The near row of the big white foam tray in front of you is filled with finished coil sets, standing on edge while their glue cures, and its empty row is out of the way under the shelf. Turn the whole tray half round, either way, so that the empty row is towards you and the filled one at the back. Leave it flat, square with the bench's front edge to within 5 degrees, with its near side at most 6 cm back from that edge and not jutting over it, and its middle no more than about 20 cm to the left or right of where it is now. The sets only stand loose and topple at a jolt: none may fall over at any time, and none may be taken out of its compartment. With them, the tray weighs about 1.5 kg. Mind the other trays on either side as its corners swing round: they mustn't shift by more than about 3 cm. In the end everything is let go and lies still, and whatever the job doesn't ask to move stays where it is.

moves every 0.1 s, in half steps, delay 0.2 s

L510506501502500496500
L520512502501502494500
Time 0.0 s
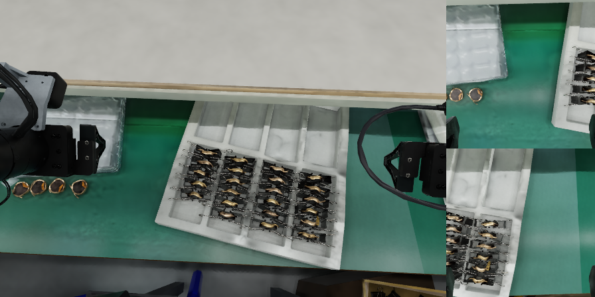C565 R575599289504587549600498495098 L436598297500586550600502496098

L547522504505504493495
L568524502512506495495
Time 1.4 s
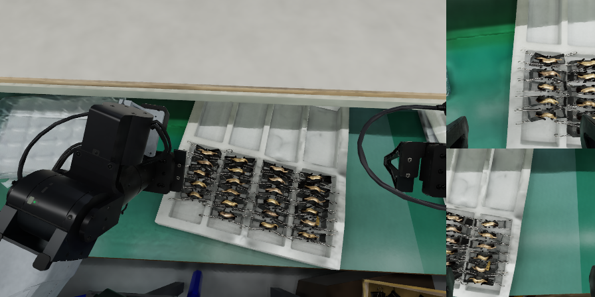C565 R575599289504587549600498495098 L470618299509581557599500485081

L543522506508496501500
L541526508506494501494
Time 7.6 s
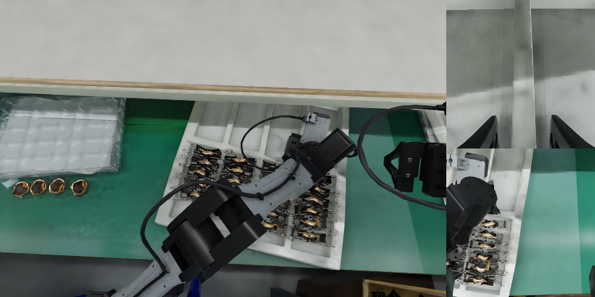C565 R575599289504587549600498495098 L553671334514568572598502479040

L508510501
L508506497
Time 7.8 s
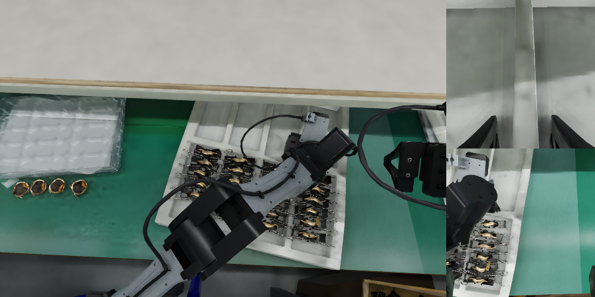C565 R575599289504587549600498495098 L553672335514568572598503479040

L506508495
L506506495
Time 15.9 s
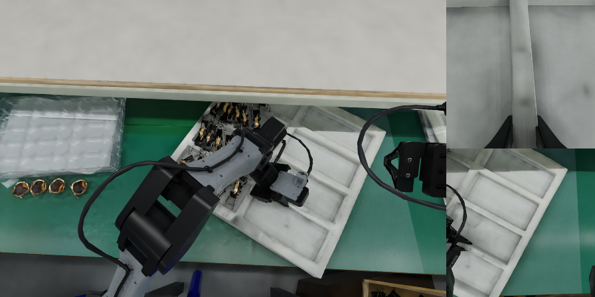C565 R575599289504587549600498495098 L540672288559570460445498416016

L511496467496504496490
L511496467494504497490
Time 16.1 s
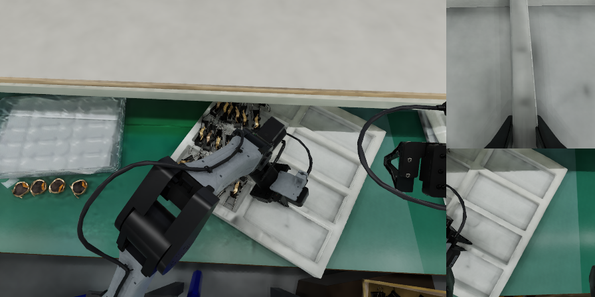C565 R575599289504587549600498495098 L540672288559570460445498416016

L511496467494504497490
L511496469494504497490
L511496469496506496490
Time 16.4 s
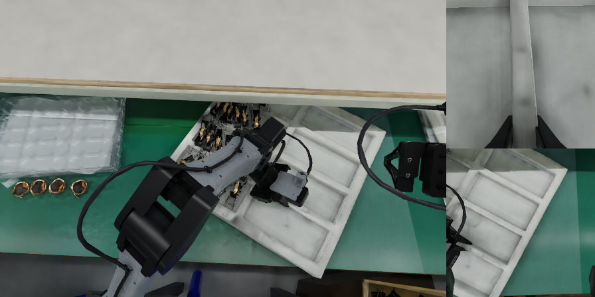C565 R575599289504587549600498495098 L540672288560570460445498416016

L502486482495502494514
L493478495495498492505
L495474492495498492527
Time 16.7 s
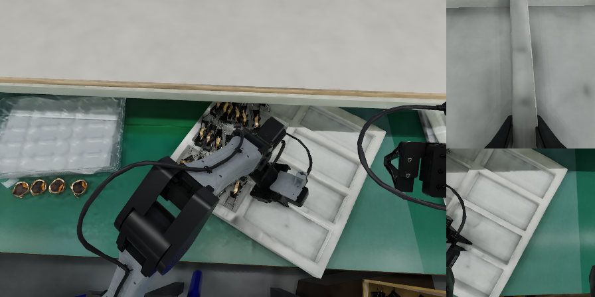C565 R575599289504587549600498495098 L540672288560569460445499416017

L495474488495500494521
R496504500500496502500 L495468486498500500518
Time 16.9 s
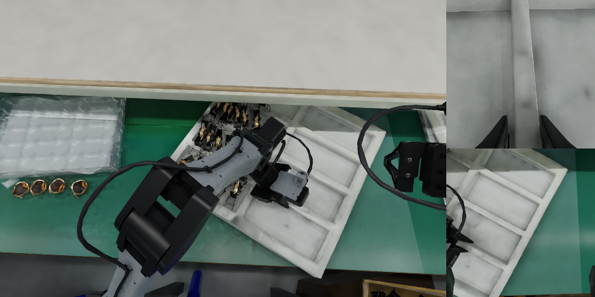C565 R575599289504587549600498495098 L540671288561568459445499416032

R492510499502492504500 L493462485500500504507
R482524498504482504494 L486436479507494507507
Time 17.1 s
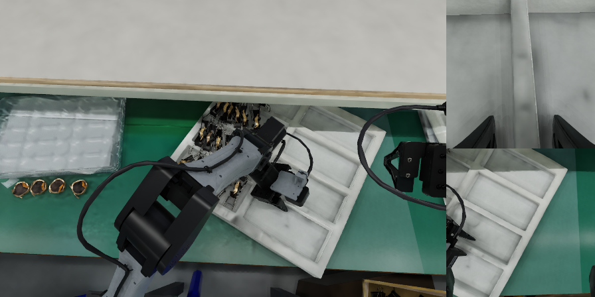C565 R575599289504587549600498495098 L540671288561568459445498416047

R474534496506474503494 L482408478513490511505
R475524492506476503500 L482408480513488511500
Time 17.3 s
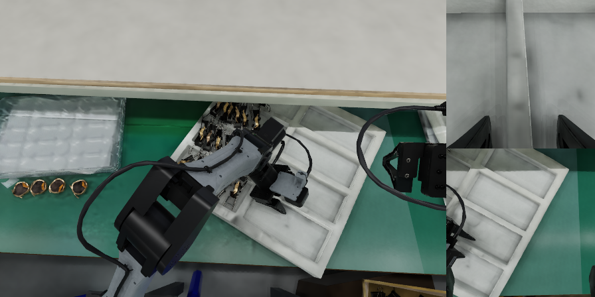C565 R574601290502587549600499498095 L539671287560568458445496416052

R473524492508472503493 L472408476513484511506
R469528495510470503493 L455422466507478515506
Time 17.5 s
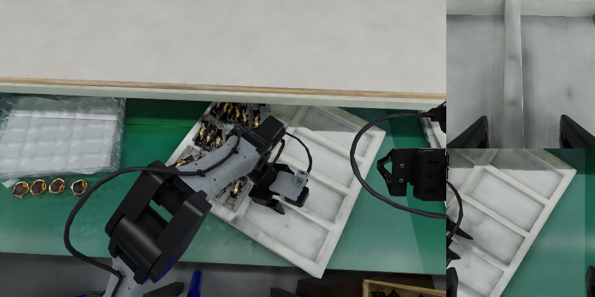C565 R572604289499587549600499504092 L538663287560571463448499414055

R465536493510466503500 L440424461506474518500
R473522492508474503500 L457438472507480513500
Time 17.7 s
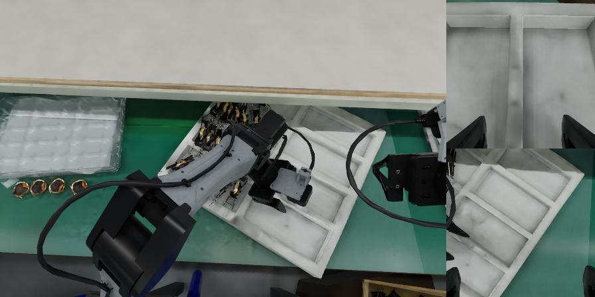C565 R571607289496586551600499510086 L535659286559573466452499412060

R471522495508474503493 L452442478507478509506
R470528497509470505493 L436450478503474512506
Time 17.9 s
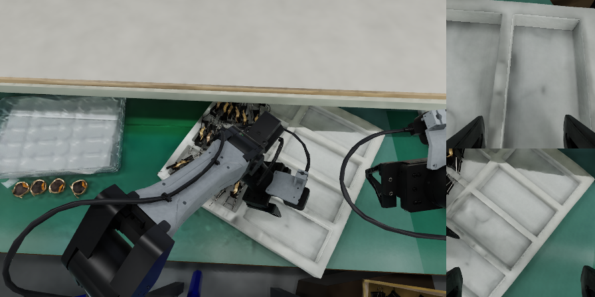C565 R569610288492585552599500517086 L532653284559576471457499410060

R465538493509466505500 L419446475503470514500
R471526495507474505500 L438450486505474508500
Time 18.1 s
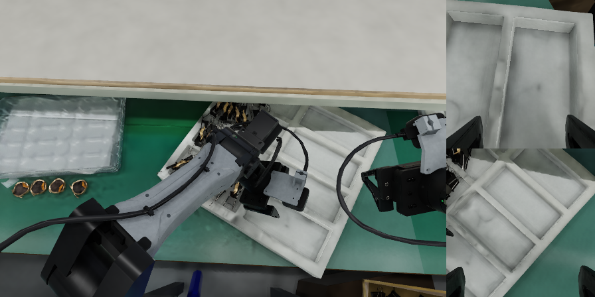C565 R567612289488584553597499522079 L529651282558577473460498408065

R471524495509474505493 L433454492505472506506
R468528497511472505493 L421464489501470508506
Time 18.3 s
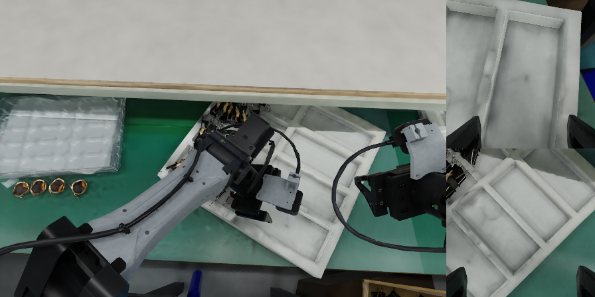C565 R565615288484584552596500530079 L524646281558578478467499406065

R463538493511466505500 L407460488501466510500
R469526495509472505500 L431464490503474506500
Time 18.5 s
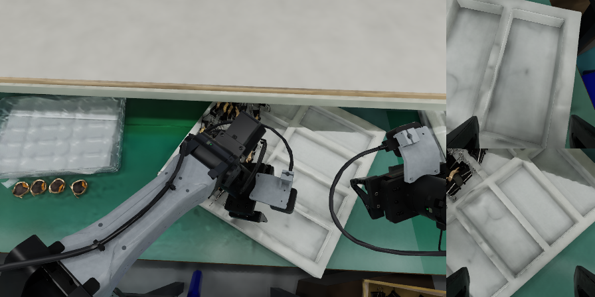C565 R564617288480583553594500535073 L519644281558579481473497404071

R467528495509472505493 L431468490504476504506
R466530497511470507493 L419476489501474506506
